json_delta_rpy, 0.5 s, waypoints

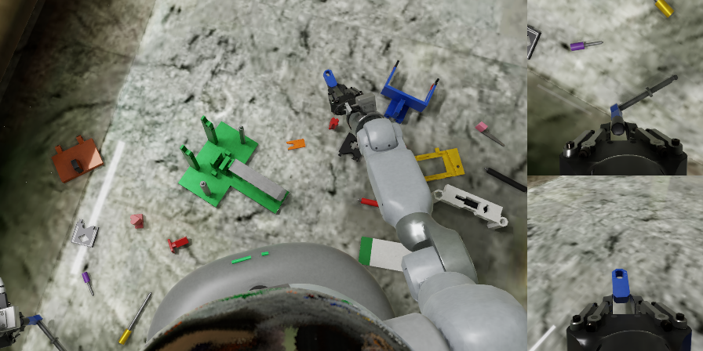R 620 -306 48, 77 9 -63, 12 -99 1, 24. L 162 554 124, 1 9 -100, -100 -6 -2, 19. Camera 115 -5 1261, 24 -5 -97, -20 -98 0

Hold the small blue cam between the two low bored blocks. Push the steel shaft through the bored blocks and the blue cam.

{"right": {"position": {"x": 0.7, "y": 1.9, "z": 20.6}, "rotation": {"roll": -7.6, "pitch": -0.8, "yaw": 7.2}, "grip": 0.00}, "left": {"position": {"x": 52.4, "y": 13.2, "z": 16.9}, "rotation": {"roll": 0.1, "pitch": -7.0, "yaw": 1.6}, "grip": 0.00}}
